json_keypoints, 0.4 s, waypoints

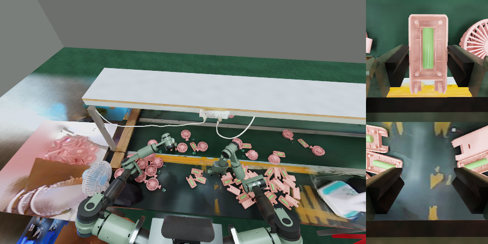R 400 -214 107, 0 1 -100, 0 -100 -1, 60. L 642 165 84, 35 0 -94, -1 -100 0, 45. Camera -57 21 1251, 64 3 -77, 8 -100 2
{"right": {"points": [399.8, -214.5, 227.3, 399.9, -173.6, 107.7, 399.5, -253.4, 107.0]}, "left": {"points": [599.6, 165.9, 196.8, 641.5, 132.9, 84.5, 642.3, 198.0, 84.5]}}

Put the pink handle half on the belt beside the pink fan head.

{"right": {"points": [399.7, -214.4, 227.3, 399.7, -173.0, 107.6, 399.4, -253.8, 107.0]}, "left": {"points": [629.3, 183.0, 143.2, 671.4, 154.6, 31.0, 671.5, 210.5, 30.8]}}
